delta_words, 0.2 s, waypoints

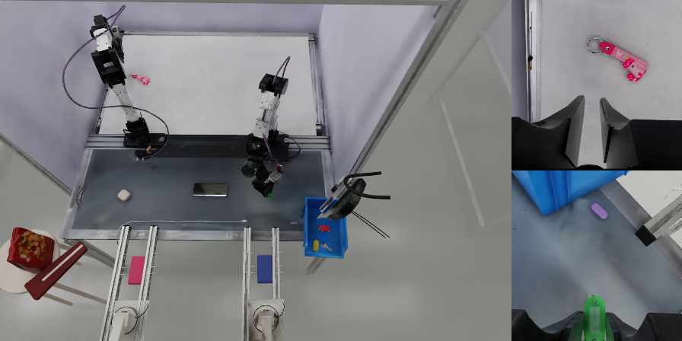R 51 1337 567, 47 67 -57, -66 -16 -73, 22. L -693 1250 1262, -7 91 41, 98 0 18, 16. Camera 1406, 0 89 45, 100 0 0

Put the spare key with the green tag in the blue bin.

R left 31 up 24 away 19 tipnear 1 cw 7 tipleft 1 close 22 L right 0 tipaway 0 open 1
